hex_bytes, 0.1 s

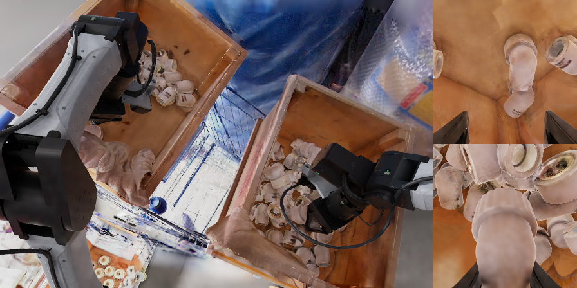R 224 684 120, -29 94 -20, 83 35 43, 32. L -258 570 344, -55 83 4, 19 17 -97, 58. Camera 704, 1 91 42, 100 -1 0

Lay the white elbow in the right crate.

7FA7FE81C7FC7FA80EC8D7FA8028218017F07F9672
